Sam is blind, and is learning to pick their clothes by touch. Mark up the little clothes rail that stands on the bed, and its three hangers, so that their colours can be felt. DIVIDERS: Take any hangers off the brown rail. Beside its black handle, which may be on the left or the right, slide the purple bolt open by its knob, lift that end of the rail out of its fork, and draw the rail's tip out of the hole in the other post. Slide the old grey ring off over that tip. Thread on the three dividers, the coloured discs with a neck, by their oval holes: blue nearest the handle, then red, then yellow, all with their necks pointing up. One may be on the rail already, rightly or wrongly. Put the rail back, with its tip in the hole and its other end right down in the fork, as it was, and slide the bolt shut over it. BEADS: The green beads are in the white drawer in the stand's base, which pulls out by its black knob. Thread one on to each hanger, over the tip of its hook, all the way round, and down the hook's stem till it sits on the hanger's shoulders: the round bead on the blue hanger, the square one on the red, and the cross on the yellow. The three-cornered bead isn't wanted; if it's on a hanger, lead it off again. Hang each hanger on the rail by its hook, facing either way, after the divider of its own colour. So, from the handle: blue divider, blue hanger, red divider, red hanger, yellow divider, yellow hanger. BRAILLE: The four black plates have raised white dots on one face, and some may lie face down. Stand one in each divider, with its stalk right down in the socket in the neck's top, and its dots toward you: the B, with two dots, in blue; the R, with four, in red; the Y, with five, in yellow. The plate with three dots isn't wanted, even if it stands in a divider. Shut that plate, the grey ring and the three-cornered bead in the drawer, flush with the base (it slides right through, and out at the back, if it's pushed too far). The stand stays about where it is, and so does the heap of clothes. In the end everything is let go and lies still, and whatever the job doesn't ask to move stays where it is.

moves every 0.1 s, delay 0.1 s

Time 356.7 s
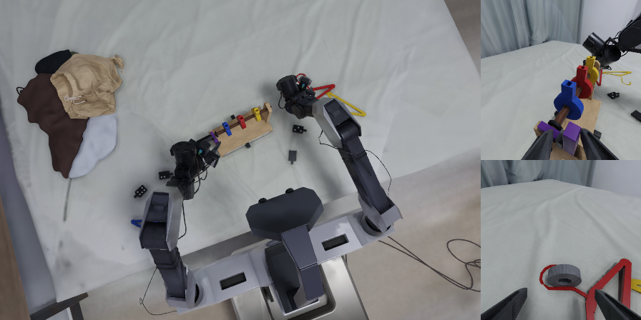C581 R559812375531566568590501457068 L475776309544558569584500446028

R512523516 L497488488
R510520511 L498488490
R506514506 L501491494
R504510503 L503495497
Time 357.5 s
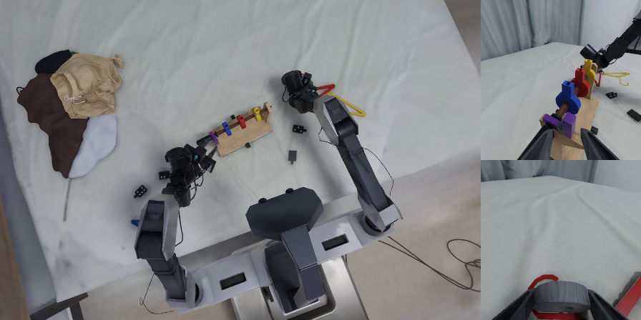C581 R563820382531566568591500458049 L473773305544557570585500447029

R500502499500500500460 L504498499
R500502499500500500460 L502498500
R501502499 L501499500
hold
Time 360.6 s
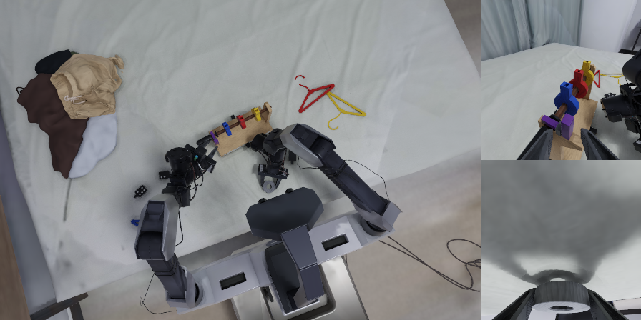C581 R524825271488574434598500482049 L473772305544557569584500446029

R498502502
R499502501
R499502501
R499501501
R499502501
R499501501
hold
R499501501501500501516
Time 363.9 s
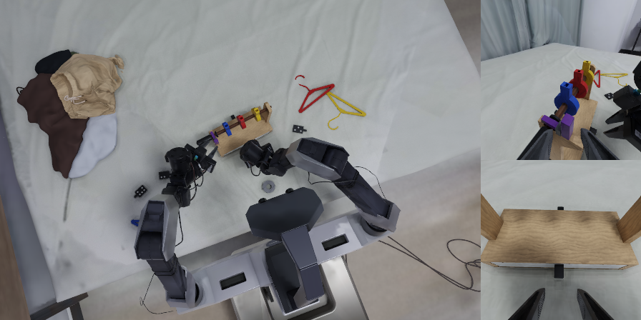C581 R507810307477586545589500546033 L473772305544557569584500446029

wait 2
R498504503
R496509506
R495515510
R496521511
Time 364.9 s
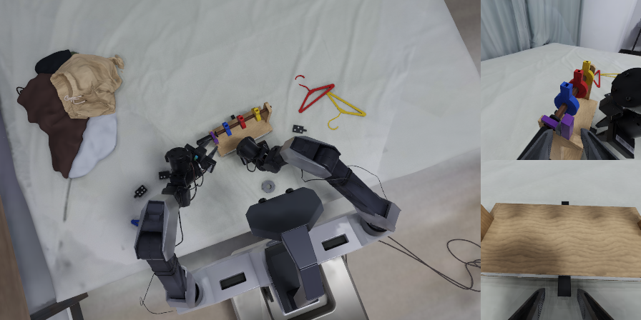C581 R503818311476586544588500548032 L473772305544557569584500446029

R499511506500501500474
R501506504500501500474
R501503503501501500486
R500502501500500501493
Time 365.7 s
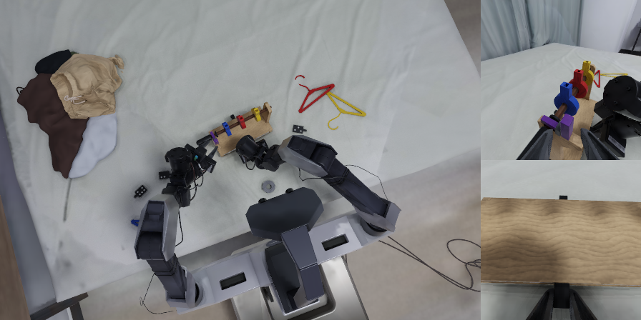C581 R503822313476586545588500547014 L473772305544557569584500446029

R509499481
R513500476
R514500474
R514500474
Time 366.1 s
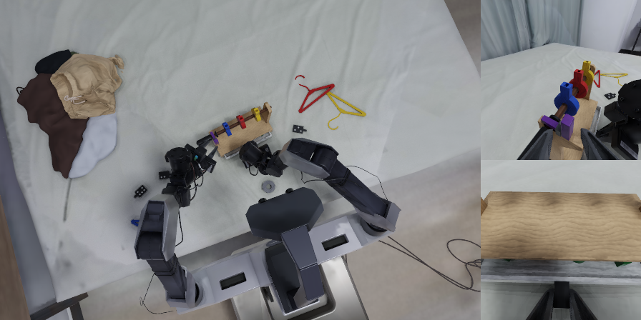C581 R506821308475585546588501547014 L473772305544557569584500446029

R514500474
R514500474
R512500477
R510500481
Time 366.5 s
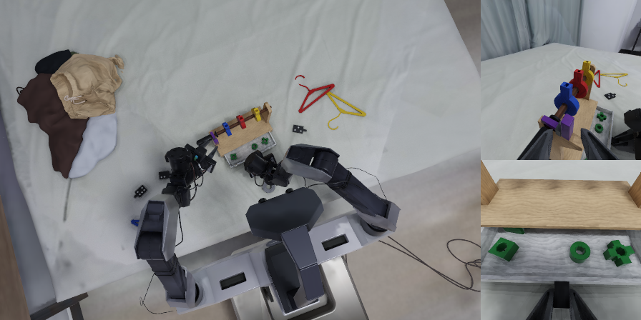C581 R511821299475585546588501547014 L473772305544557569584500446029

R506500488
R504500494
R502500496
R502500496
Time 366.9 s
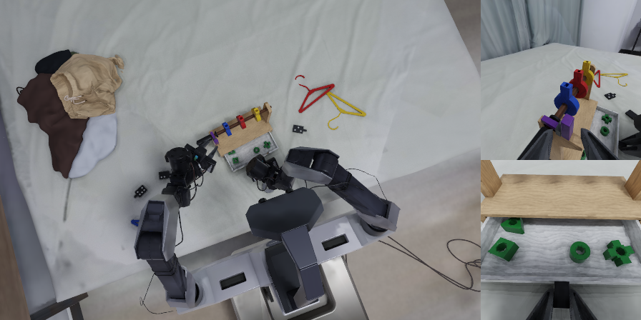C581 R512821296475585546588501547014 L473772305544557569584500446029

R502500496
R502500496
R502500497
R502501498
R501501498
hold
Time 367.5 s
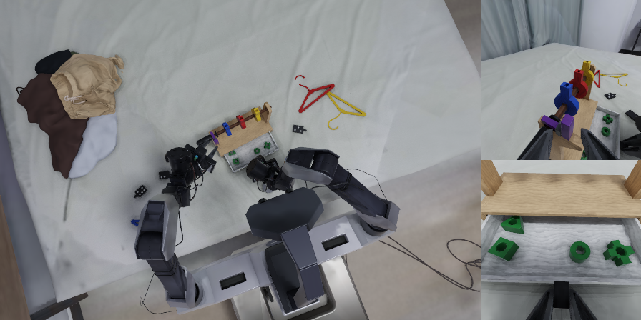C581 R513821295476586545588501547014 L473772305544557569584500446029

hold
hold
hold
R500501500500500500516
R499502499500500500516
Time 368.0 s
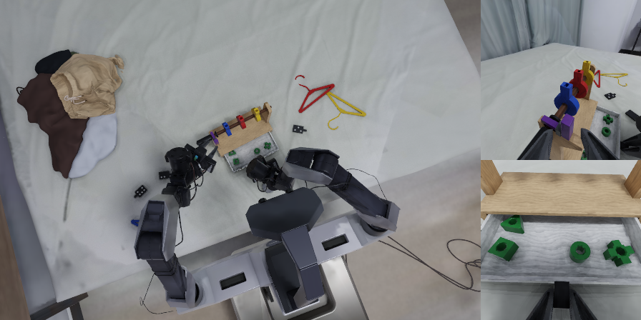C581 R513822295476586545588501547015 L473772305544557569584500446029

R502492497501501500512
R505483494
R502479497 L487508494494495500493
R497479503 L473517488489490501493
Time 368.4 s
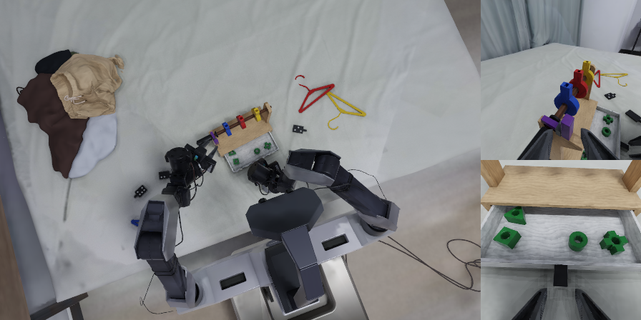C581 R515820291477587543588500548029 L473773304544557569584499446027

R498479506503500502500 L456524478484484501500
R499477507504500502500 L447529470481480500500
R501476510505500503500 L444529463480478501500
R503476512506500504500 L445527459480478501500
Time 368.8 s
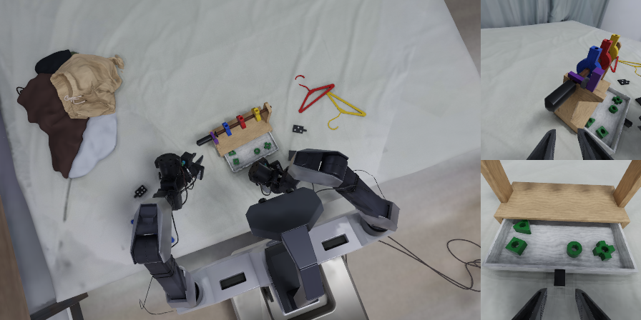C581 R515813292476586545587500548029 L458782295530573562594489467022

R504482514507500505500 L449524454480477500500
R504487514507500505500 L451522452480476500500
R505496514506501504500 L457520447480476500500
R504503515506501503500 L460518444481475500500
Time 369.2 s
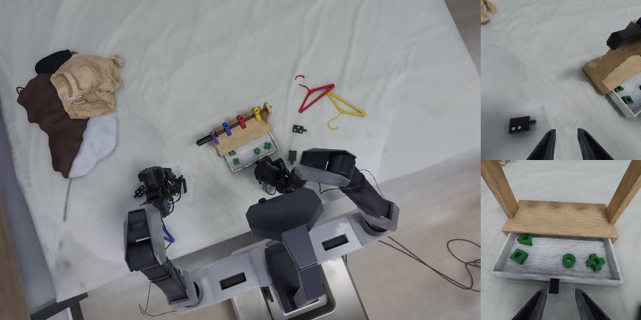C581 R517808294470581550586501551029 L439793277514588545599484502022

R502508514504501502500 L465516439481475500500
R501511511 L468514437481474499500
R500508509 L475513434480473499500
R499504508 L480513432480473499500
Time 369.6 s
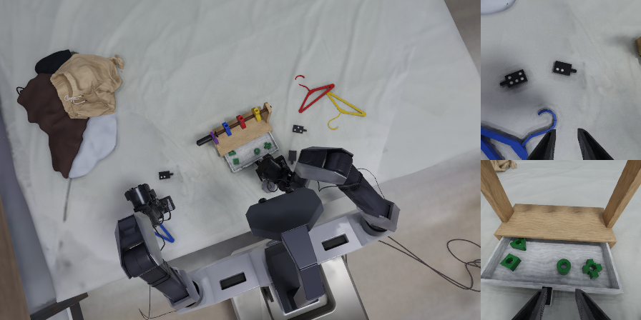C581 R517810297468579552586501551029 L426799253503597522591488539022

R497502508 L488517442484478499500
R497502508 L492521453487481500500
R498501508 L497518473492490499500
R498501507 L500513489496497499500
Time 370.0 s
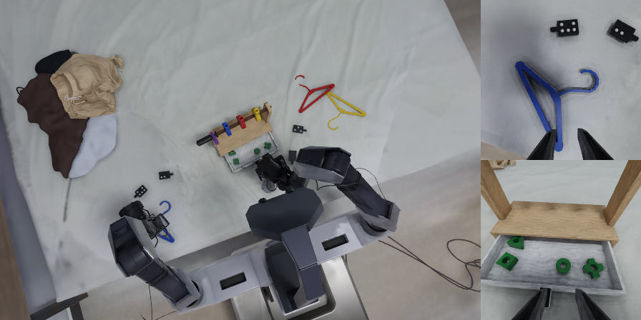C581 R517812298468579552586501551029 L421806233500600503576498565022

R498500507 L499507498
R499499506 L499503499
R499498506 L500501498
R499498506
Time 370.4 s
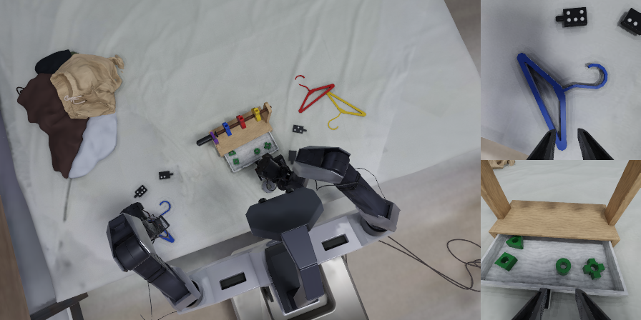C581 R517812298468579552586501551029 L421808232500600501575499566022

R499498506
R499499505
R500499503
hold
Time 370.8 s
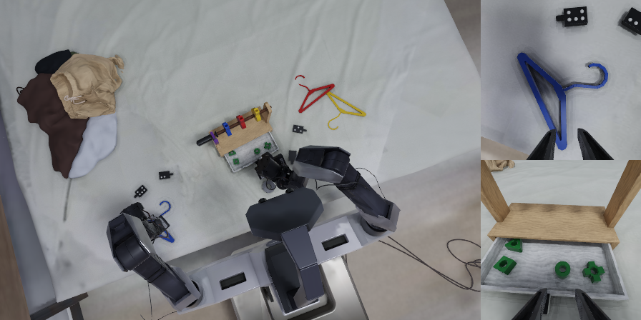C581 R517812299468579553586501551029 L421808232500600501575499566022

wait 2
R497505506 L500507500
R495510511 L500514499
R492518516 L501523497
R491524518500501499500 L501528496
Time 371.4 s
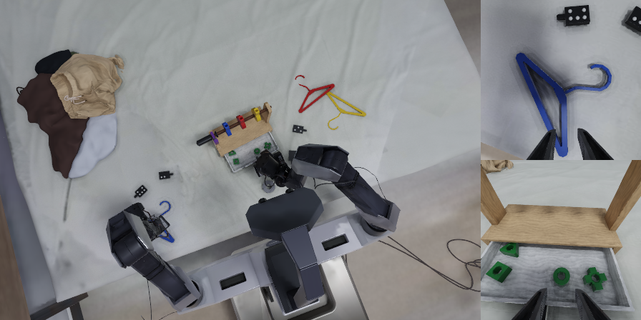C581 R515814302468578554586501550029 L420811232499600502575499566022

R494524515 L502531496
R497523509 L503532496
R498516504 L503526496
R499511501 L503519496
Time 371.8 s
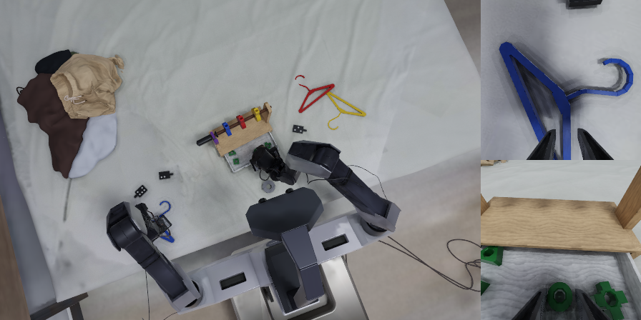C581 R512821308469578554587500549029 L420822232499600502575499566022

R499506500 L502512498
R499503499 L501509501500499500500
R500502499 L500505501
R501502499 L500502501
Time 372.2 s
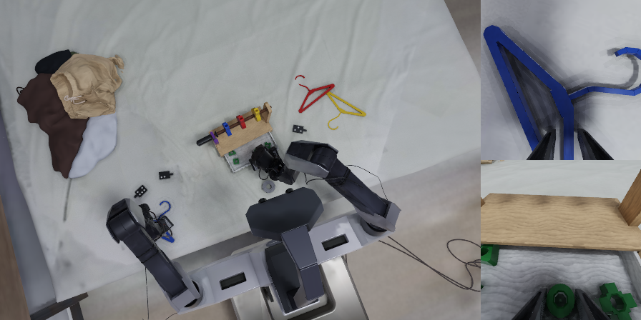C581 R512823308469578555587500549029 L420826231500600501574500567022

R501502499500500500470 L501502500500501499477
R501502498500500500470 L501502499500501499477
R501501499500500500477 L501502498499500500491
R500501499500500500477 L501502499499500500492
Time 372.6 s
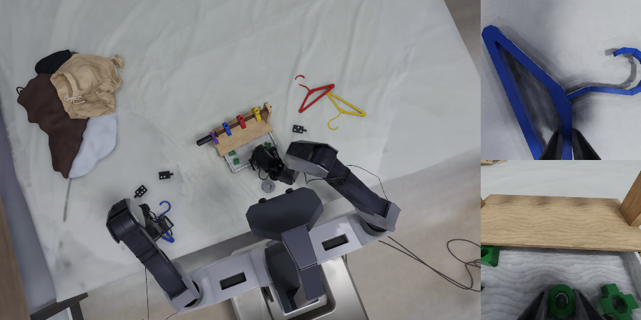C581 R512823309469577555587500549023 L421826231500600502574499567009

R501501499500500500477 L500502499499500500492
L500502499
L501502499
L500502499
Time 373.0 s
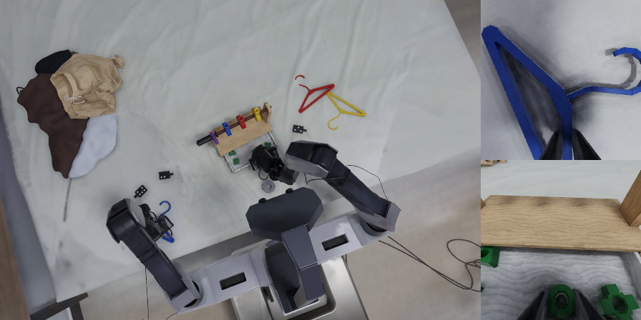C581 R511823309468577555587501549023 L421826231500600502574499567009

L500502499
L500502499
L501502499
L500502499
L500502499
R500493498 L500502499
R500486497499499499490 L500502499
R499479498 L501502499
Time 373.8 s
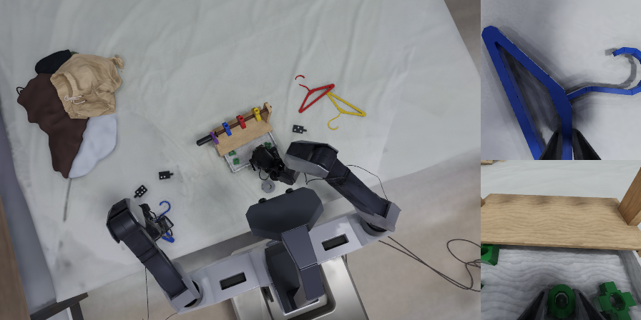C581 R513823308469578554587500550023 L421826231500600501574499567009

R496474501 L501502499
R495474501500498503490 L501485502501505498492
R498478498498495502490 L502468505503510497492
R498479496495489502490 L505454521510522498492
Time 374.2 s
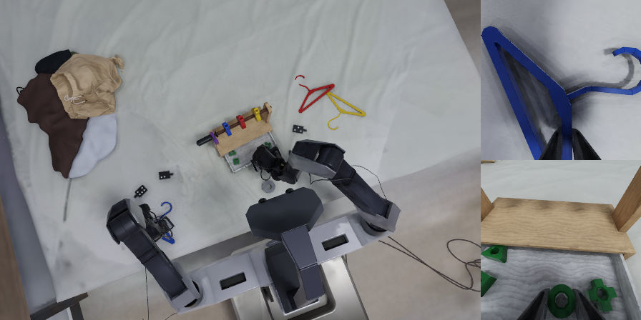C581 R514817306469580551585499552023 L422824230503600500578498563009

R497477496493486502490 L507449534517532499492
R498474499492487503490 L512453541520536500492
R498473499493487504490 L515459542520536501492
R498472500494487505490 L520464542520536501492
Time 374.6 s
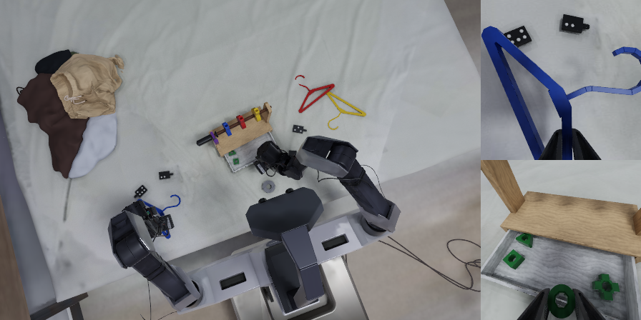C581 R514812301460586532572507569023 L427807241510598516597486521009

R498471499493486506490 L522466541520536502492
R499469498494487507490 L525467541520536502492
R499467499494488508490 L528468540521536502492
R500466496494487509490 L531468540522535503492
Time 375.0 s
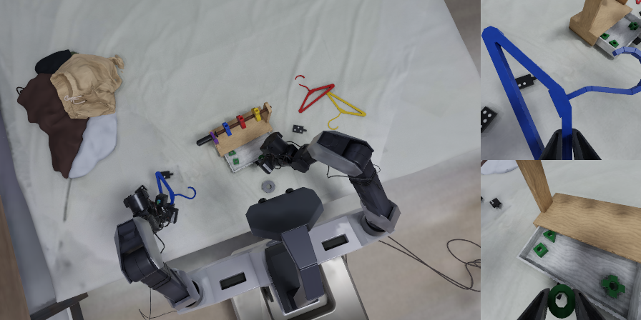C581 R515804297451586511555520581023 L436795256522591534594490466009

R501465497495487509490 L533467538522534503492
R502463496495488510490 L536466537523534503492
R502462496495489511490 L538466536524534504492
R502463497496490511490 L541466535525533503492
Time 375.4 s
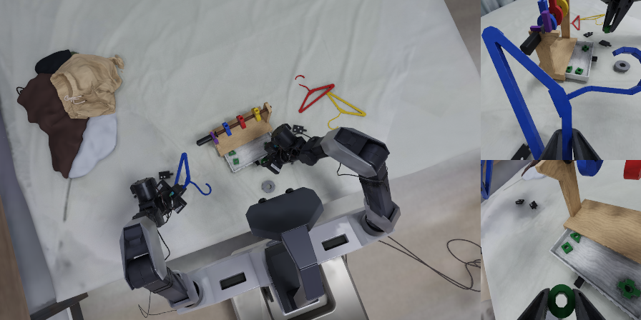C581 R516793292442581490534535587023 L449783270538580546566511426009

R501463497497491511490 L543465534526533503492
R501463496497492511490 L546465531527532503492
R502463496497492511490 L548464529527531502492
R502463497497493511490 L551466526527530502492
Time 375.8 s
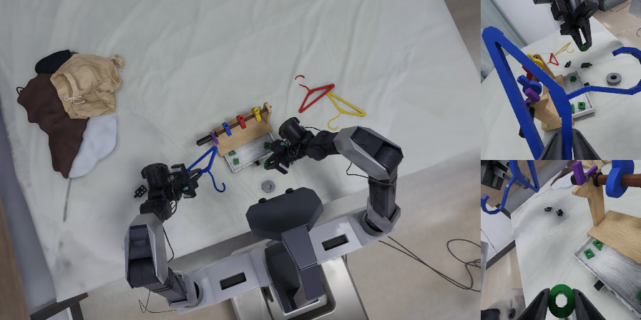C581 R518781287434571474515546587023 L466770283557565550526544414009

R501463497498494512490 L552466525528530502492
R501463497498494512490 L556467522530529501492
R501463496498494512490 L557468521530528500492
R499463497499495512490 L562473518530527499492
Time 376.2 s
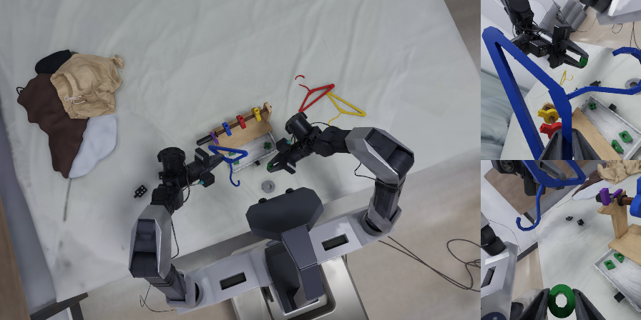C581 R519769283429559462499553585023 L486757292575547546491577437009

R498463496499495511490 L565476519531526498492
R493469497500496509490 L558488513523520498492
R489475498500498507490 L549498510515513498492
R492484499501499505490 L528502504507507499492
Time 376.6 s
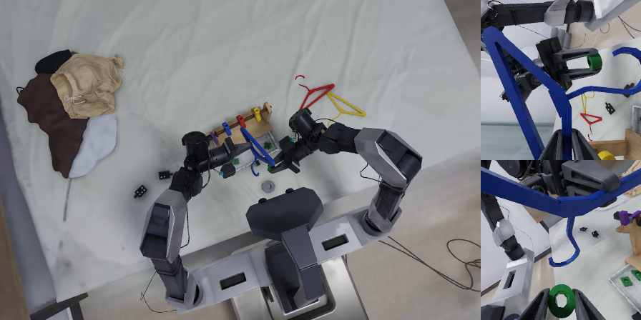C581 R518758281425549456488555582023 L507749299588530536479594474009

R496491500501499503490 L512502501502503500492
R497493501 L503498500
R497494501 L500496501
R498495501 L500497501
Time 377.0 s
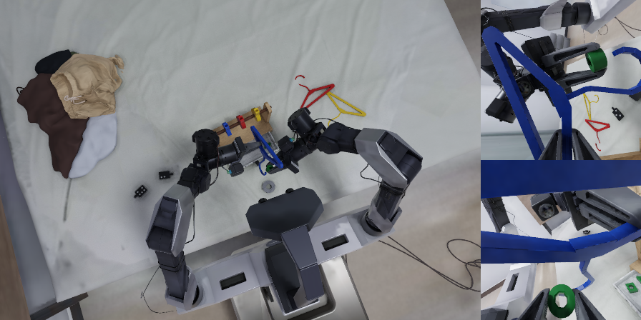C581 R517757281425547455486556582023 L513750299590528533478595478009

R498495502 L500497501
R498496501 L500498500
R499496501
R499497500
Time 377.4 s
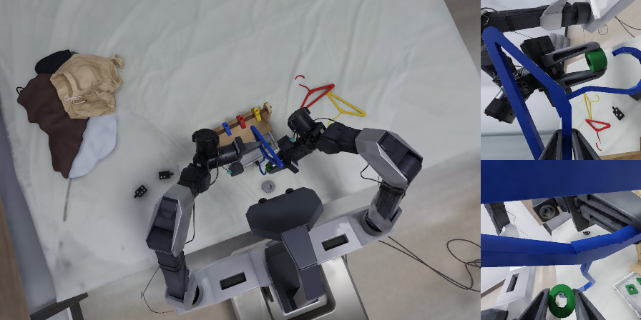C581 R517756281424547455485555582023 L513749299590528533478595479009

hold
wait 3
L502500500
L504501500500499499492
L506499501
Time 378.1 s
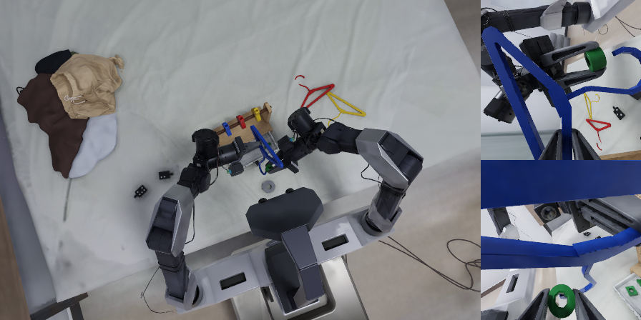C581 R517755281424547455485555582023 L513749300590527534478596480009

L507497502501500498492
L505496503499500499492
L503497504498500499492
L499501507490498496492
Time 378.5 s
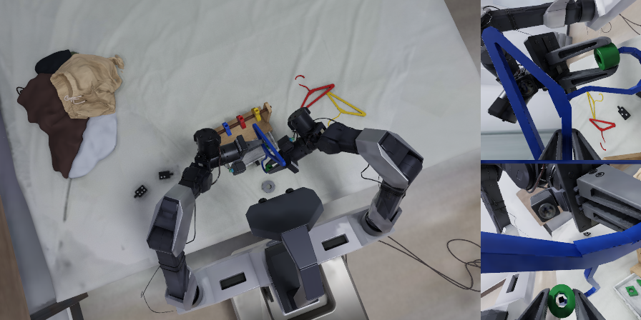C581 R517755281424547455485555582023 L514747301590526534480596480009

L495507509483495494492
L494515508479494492492
L493519506477494491492
L493522503476494491492
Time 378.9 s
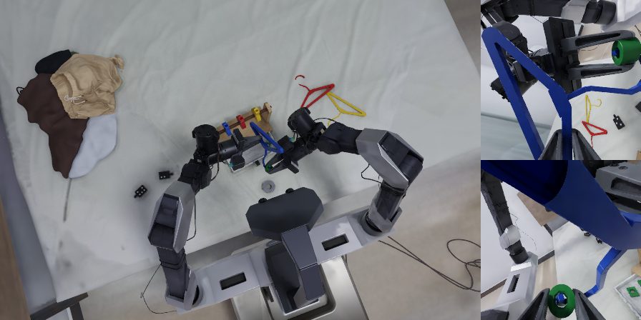C581 R517755280424546455484555582023 L513749304590526535491589456009

L494524501476493491492
L494524499476493491492
L495524498476494491492
L496523496476494492492
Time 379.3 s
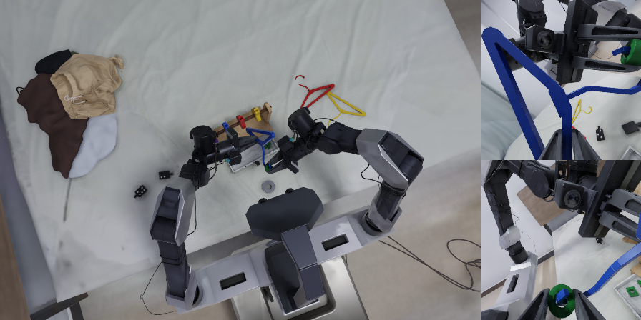C581 R517755281424547455485555582023 L510756305590526535508569428009

L497523494475494492492
L497522492476493492492
L497521490476493493492
L498520489476493493492
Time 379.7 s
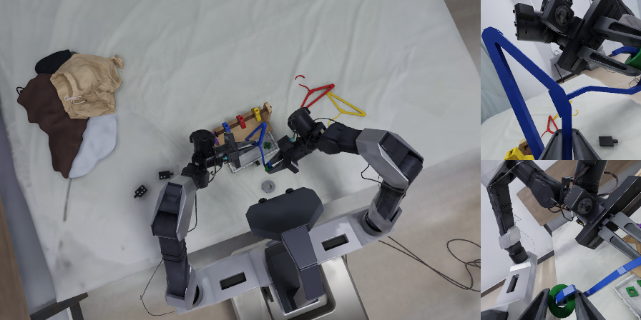C581 R517755281424547455485554582023 L509764303590528534523537410009

L499519488476493493492
L500518485476493492492
L502516484476493492492
L502514483476493493492
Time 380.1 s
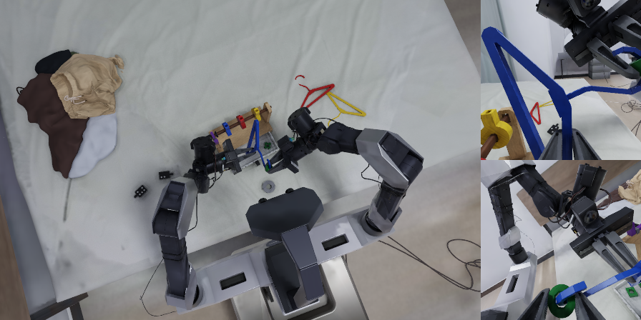C581 R517755281424547455485554583023 L509771298590530533535501406009

L502512482476493493492
L503509482477492493492
L504507481477492493492
L506504481478492492492
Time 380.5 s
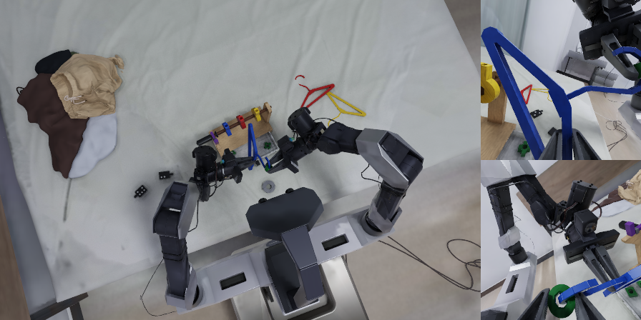C581 R517755281424547455485554583023 L509775291589532532543464417009

L507503480478492492492
L507501480478492492492
L507499480477492492492
L508497481478492492492
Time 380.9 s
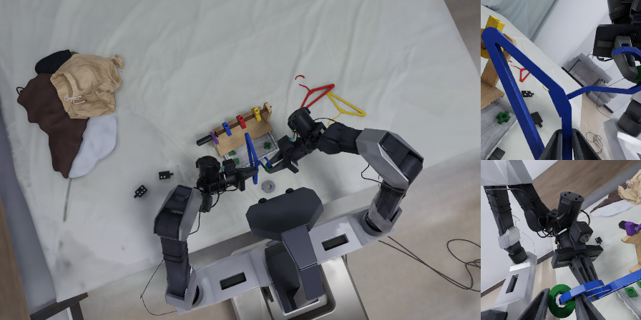C581 R517755281424547455485554583023 L511777283589533532546433442009

L509495482478492492492
L509493482478491492492
L509491483478491492492
L509489484478492492492
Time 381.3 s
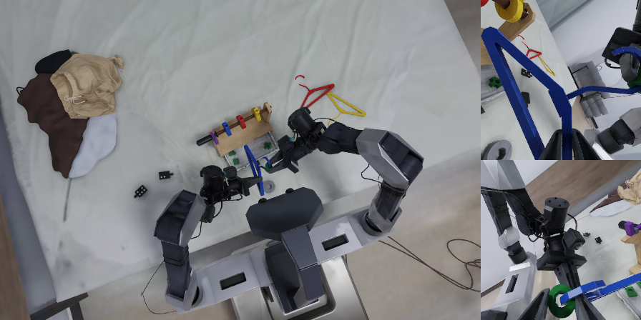C581 R517755281424547455485554583023 L515776275589534532542413475009

L510488485478492491492
L510486486478492492492
L510486487478492492492
L509484489478491492492
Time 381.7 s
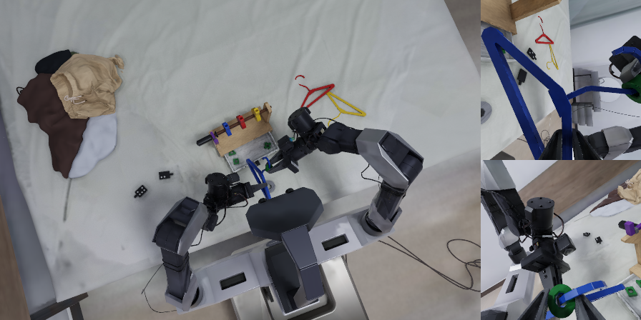C581 R517755281424547455485554583023 L518771270589534531532406511009

L509483490478491492492
L509481493479492492492
L509480496481493493492
L507481501488495495492
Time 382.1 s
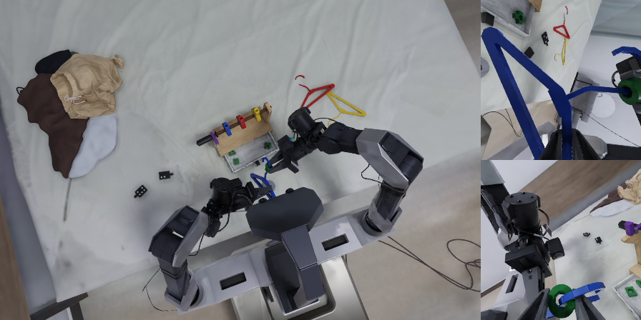C581 R517755281424547455485554583023 L522765266589534530518413545009

L505483503494497497492
L504484505497499498492
L503485506
L502486507503502501492
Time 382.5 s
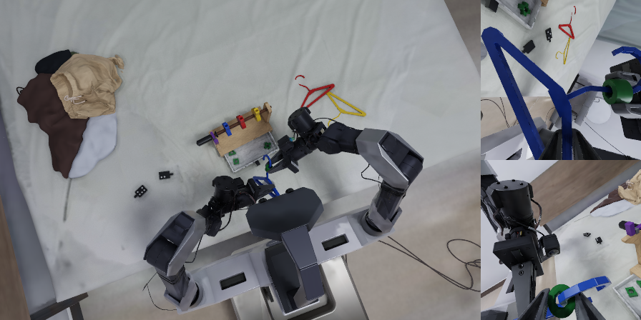C581 R517755281424547455485554583023 L523759267589534531513417555009

L501488506505503504492
L499493506510505506492
L498497505515507507492
L497501504515508507492
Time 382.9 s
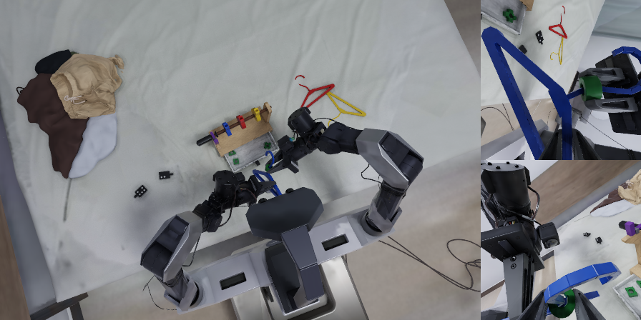C581 R517755281424547455485554583023 L523756270588537529522413543009

L497502504514508507492
L498500505511506506492
L499498505508505504492
L499499503504502502492
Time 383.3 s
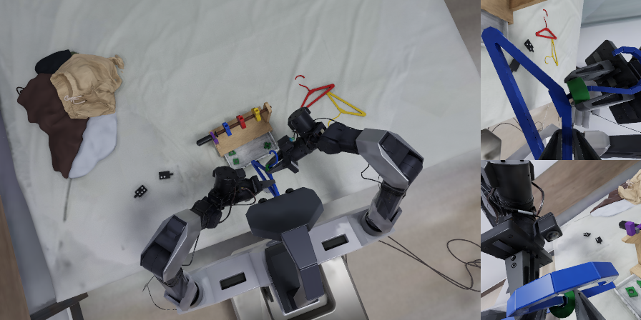C581 R517755281424547455485554583023 L523756271588540527534409523009

hold
hold
hold
R500500501500500500514
R500501500500500500510
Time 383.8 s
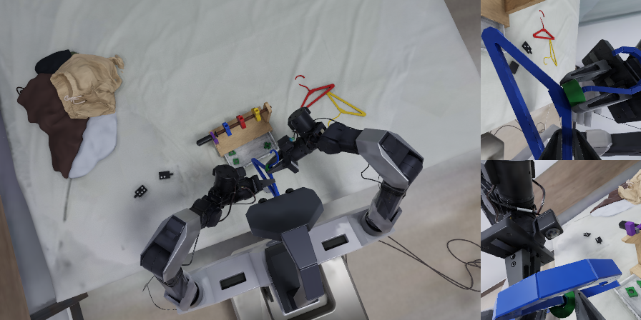C581 R517755281424547455485554583024 L523756271588540527535409521009

R500500500500500500508
R501500500
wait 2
R507496505
R514492510
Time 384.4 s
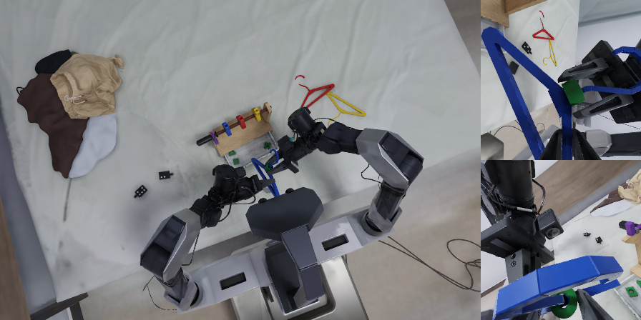C581 R517755281424547455484555582032 L523756272588540527535409520009

R517489514
R517488514
R518493515499506494500 L501505510498496502492
R520498516497510488500 L503510520497491504492
